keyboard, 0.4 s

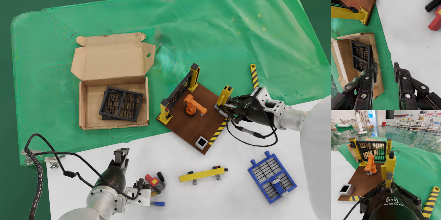R 207 946 351, -56 71 43, 61 0 79, 20. L -125 864 151, 6 82 57, -9 57 -81, 29. Camera 988, 0 94 33, 100 0 0

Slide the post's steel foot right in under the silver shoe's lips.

R> d6 s5 x20
